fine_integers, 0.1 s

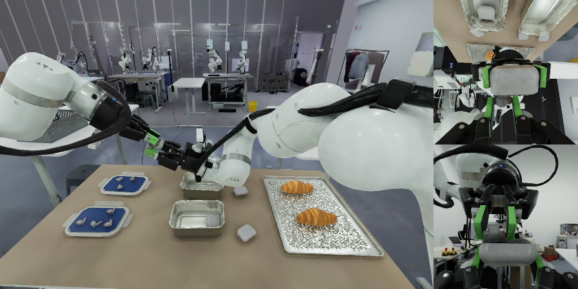R 461 172 297, -12 89 43, 99 14 0, 60. L 449 151 335, 10 -78 -61, 99 14 -1, 23. Camera -83 -43 575, 90 0 -44, 1 -100 1
46059,17227,29717,-7976,-9149,-12695,6009,44933,15097,33462,15413,17753,-7630,2327

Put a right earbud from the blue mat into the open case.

46058,17238,29723,-7968,-9142,-12699,1970,44852,15502,32950,15409,17737,-7597,0
